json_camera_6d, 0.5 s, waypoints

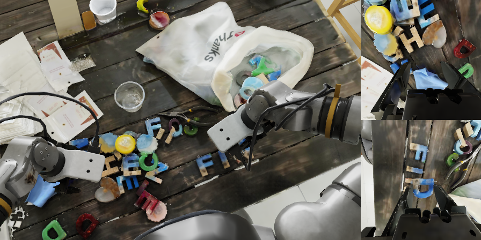R 116 40 668, -19 42 89, -53 -80 27, 41. L -211 115 655, 19 36 91, -11 93 -34, 60. Camera 701, 0 -32 -95
{"right": {"position": [0.116, 0.040, 0.668], "rotation": [-0.823, 0.421, -0.380, -0.534, -0.802, 0.268], "gripper": 0.041}, "left": {"position": [-0.211, 0.115, 0.655], "rotation": [0.975, 0.035, -0.219, -0.110, 0.934, -0.341], "gripper": 0.060}}

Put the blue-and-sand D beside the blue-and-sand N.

{"right": {"position": [0.169, 0.042, 0.674], "rotation": [-0.881, 0.305, -0.361, -0.419, -0.858, 0.297], "gripper": 0.000}, "left": {"position": [-0.219, 0.074, 0.665], "rotation": [0.971, -0.165, -0.173, 0.104, 0.943, -0.316], "gripper": 0.060}}
